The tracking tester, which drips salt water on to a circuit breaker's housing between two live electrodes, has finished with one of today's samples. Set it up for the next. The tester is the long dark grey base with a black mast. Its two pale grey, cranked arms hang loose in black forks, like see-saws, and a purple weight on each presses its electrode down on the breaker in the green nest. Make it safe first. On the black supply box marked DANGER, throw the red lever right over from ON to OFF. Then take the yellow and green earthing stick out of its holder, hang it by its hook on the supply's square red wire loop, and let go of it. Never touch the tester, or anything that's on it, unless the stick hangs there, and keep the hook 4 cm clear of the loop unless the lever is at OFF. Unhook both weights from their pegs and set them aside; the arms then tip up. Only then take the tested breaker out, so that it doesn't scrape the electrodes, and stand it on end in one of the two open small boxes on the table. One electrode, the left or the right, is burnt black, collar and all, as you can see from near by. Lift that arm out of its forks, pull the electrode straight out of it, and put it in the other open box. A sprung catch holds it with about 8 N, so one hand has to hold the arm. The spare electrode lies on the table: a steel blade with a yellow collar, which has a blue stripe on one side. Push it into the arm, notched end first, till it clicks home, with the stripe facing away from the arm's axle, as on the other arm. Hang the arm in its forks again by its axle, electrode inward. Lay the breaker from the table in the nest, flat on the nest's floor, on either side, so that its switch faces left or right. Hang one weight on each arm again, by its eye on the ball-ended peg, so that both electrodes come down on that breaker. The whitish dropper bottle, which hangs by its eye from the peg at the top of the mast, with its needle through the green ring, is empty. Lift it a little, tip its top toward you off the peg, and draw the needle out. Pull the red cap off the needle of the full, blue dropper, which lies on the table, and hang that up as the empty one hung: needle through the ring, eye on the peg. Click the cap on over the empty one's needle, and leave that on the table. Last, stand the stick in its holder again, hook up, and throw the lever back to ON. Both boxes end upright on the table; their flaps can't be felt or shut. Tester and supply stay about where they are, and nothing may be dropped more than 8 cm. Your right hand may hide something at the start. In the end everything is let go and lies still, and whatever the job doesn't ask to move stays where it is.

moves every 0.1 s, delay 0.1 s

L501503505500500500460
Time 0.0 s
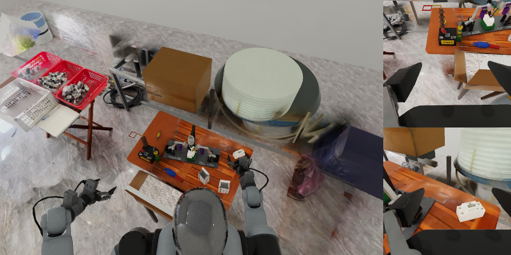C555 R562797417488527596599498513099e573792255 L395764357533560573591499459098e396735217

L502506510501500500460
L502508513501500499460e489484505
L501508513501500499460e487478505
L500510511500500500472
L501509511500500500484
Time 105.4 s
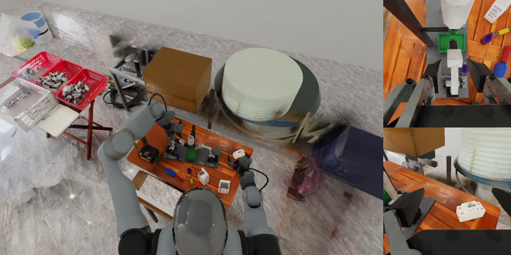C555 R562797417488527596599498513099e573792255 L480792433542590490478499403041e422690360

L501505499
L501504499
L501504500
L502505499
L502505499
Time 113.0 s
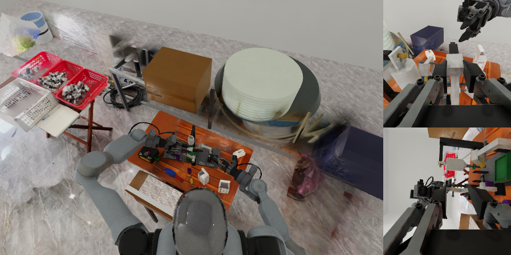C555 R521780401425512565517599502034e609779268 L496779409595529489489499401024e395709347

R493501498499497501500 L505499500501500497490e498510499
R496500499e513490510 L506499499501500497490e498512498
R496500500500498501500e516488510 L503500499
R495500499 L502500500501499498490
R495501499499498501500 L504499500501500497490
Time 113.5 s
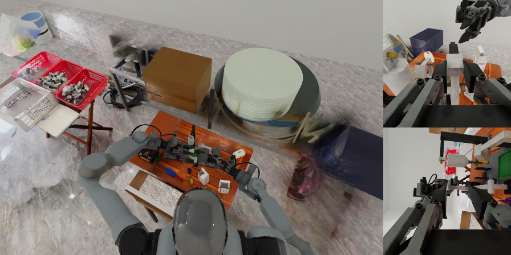C555 R518779401423511562515599502034e616775272 L498780408596527489488500401024e394713347

R495500499e509493509 L504500499
R496501500499498501500e511491510 L505500500501500498490
R496501499 L505499500501500497490
R496501500500498501500 L505500500
R496500500 L504499500501499498490
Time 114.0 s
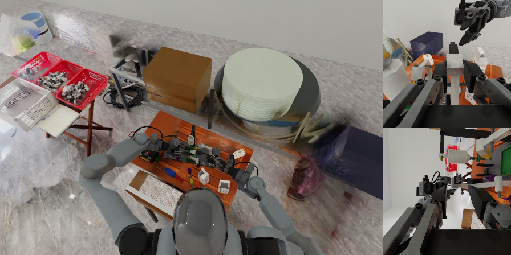C555 R516779400420510560514599501034e619772275 L500782407596524488488501401024e395715347

R498500501e507494507 L503497501
Re507493506 L502497500
L501497501
L501497501
L500498501
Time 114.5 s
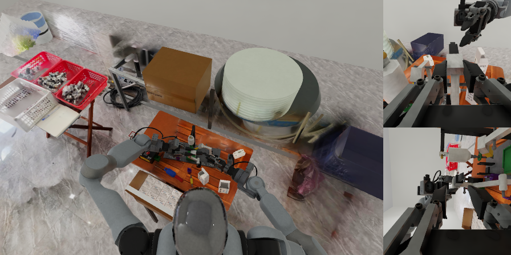C555 R515779400420510559513599502034e620771277 L501782407597523489488502401024e395716347

hold
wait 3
R493502505
R488503509
R487503510
R490503508e497502513
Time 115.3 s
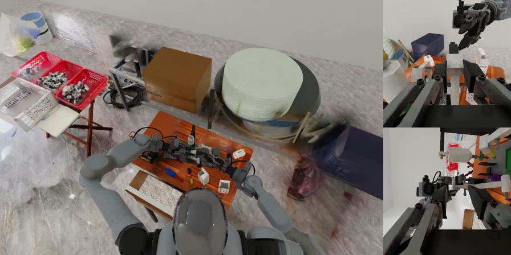C555 R512780403420509559513599502034e618773279 L501782407597522489488502401024e395716347

R493503506e501499511
R494502504
R494502504
R493501504
R494502504
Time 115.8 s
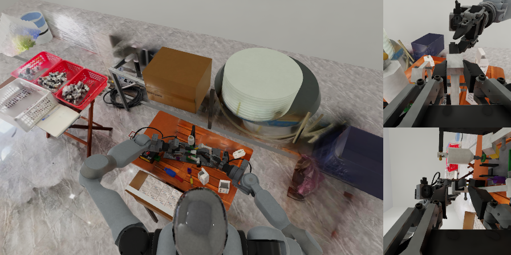C555 R509780406420509559513599502034e617774284 L501782407597522489488502401024e395716347

R496501503
R497501503e502498506
R497501502e503497506
R498501501
hold
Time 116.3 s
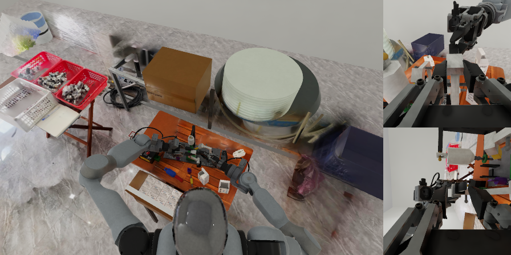C555 R507781407420510559513599502034e616774286 L501782407597522489488502401024e395716347

R499500500500500500466
R499500500500500500466
R499500500500500500477
R499500500500500500487
R500500500500500500487
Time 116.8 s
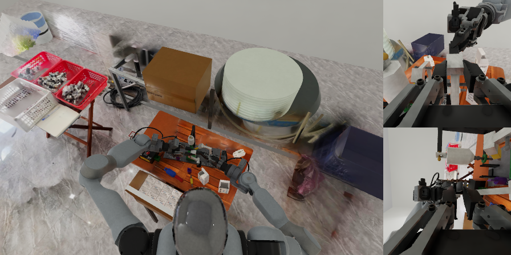C555 R507781407420510559513599502014e616774286 L501782407597522489488503401024e395716347

R500500500500500500487
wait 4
R506499499
R512498498
R516498498
R517498499 L498501502
R520498497
R524498496500500498490
